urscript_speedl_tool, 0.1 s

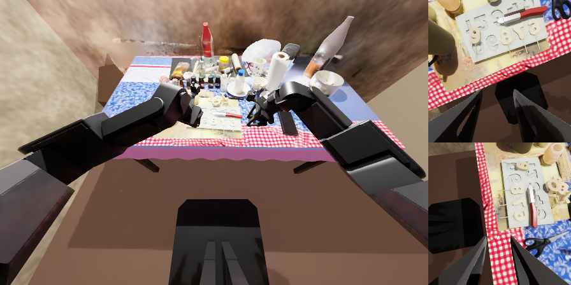R 153 399 340, -54 84 9, 17 0 99, 42. L -89 380 318, 13 95 28, 91 0 -42, 54. Base. Camera 546, 0 87 50, 100 0 0

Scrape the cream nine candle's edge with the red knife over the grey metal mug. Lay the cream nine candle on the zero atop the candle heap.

speedl(in_tool([0.000, 0.000, 0.000, 0.00, 0.00, 0.00]), a=5) # right
rq_move(148) # right
speedl(in_tool([0.000, 0.000, 0.000, 0.00, 0.00, 0.00]), a=5) # left
rq_move(117) # left
set_base([0.049, 0.007, 0.00])
